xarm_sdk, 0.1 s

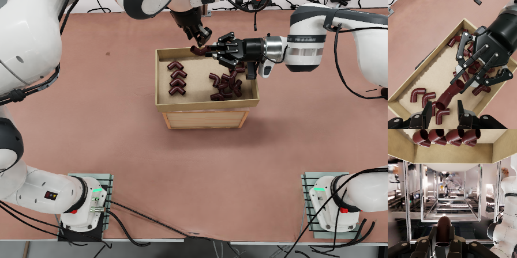R 433 -4 401, 0 100 1, -100 0 1, 22. L 430 39 462, 12 -16 -98, -71 -71 3, 40. Camera -55 34 1047, 32 2 -95, -1 -100 -2
right.set_servo_cartesian([432.5, -3.9, 400.9, 39.7, 89.5, 130.0])
right.set_gripper_position(208)
left.set_servo_cartesian([429.7, 38.9, 461.9, 178.5, -11.3, -44.7])
left.set_gripper_position(386)

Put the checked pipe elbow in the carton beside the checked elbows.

right.set_servo_cartesian([430.1, -4.9, 403.9, 8.6, 89.7, 98.6])
right.set_gripper_position(0)
left.set_servo_cartesian([425.7, 51.4, 459.8, 179.5, -11.3, -45.0])
